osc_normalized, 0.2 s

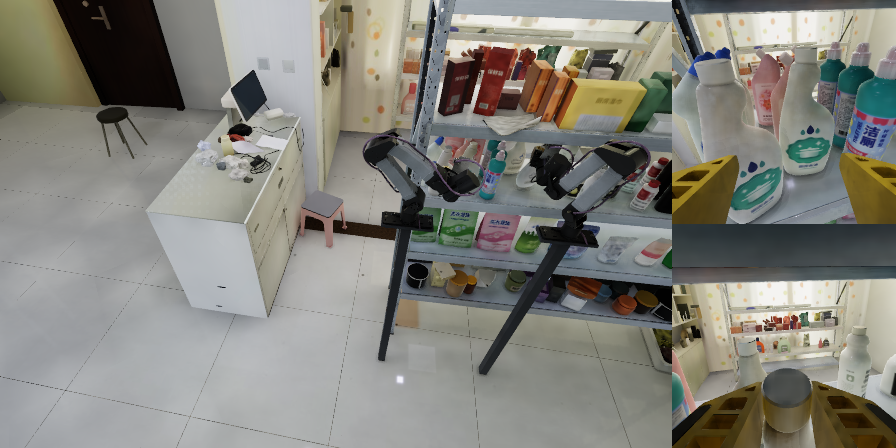R 288 -220 217, 97 -18 15, -18 -98 -2, 29. L 137 131 177, 96 -26 -9, -26 -97 -2, 72. Camera -1119 448 1031, 72 10 -69, 14 -99 0

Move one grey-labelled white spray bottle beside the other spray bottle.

[0.046, -0.024, -0.038, -0.019, 0.013, 0.042, 0.82, 0.000, 0.000, 0.000, 0.000, 0.000, 0.000, -0.54]
